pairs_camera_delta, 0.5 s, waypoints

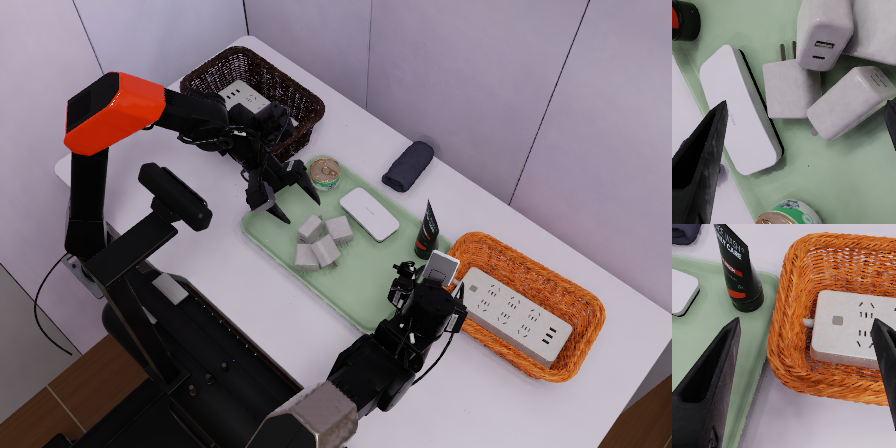R 169 88 1021, 43 -48 76, 88 41 -24, 63. L -66 -27 1215, 62 70 37, -78 46 43, 75. Camera 1115, 0 -55 -84

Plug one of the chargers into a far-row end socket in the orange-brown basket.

R: position x=-6 y=+9 z=+14 rotation rx=-5.4 ry=-1.1 rz=-5.0 grip=-1 | L: position x=+9 y=-6 z=+0 rotation rx=+5.2 ry=+0.1 rz=+4.1 grip=-33
